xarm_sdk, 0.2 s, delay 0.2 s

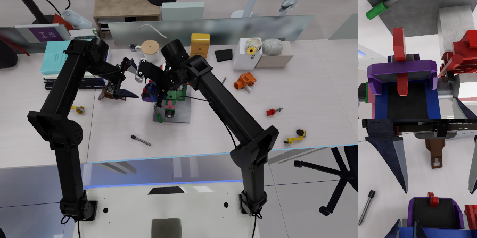R 388 53 222, 12 68 -72, 98 -20 -3, 14. L 435 102 180, -10 -77 -64, 98 -19 7, 87. Camera 32 -29 793, 39 -3 -92, -4 -100 1
right.set_servo_cartesian([387.8, 53.4, 221.8, -177.8, -43.9, 76.8])
right.set_gripper_position(141)
left.set_servo_cartesian([434.8, 102.4, 180.0, 173.3, 50.3, 73.7])
left.set_gripper_position(844)

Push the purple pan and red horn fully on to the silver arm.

right.set_servo_cartesian([387.6, 53.3, 222.0, -177.7, -43.9, 76.8])
right.set_gripper_position(0)
left.set_servo_cartesian([430.9, 100.3, 181.6, 175.3, 51.1, 75.2])
left.set_gripper_position(850)
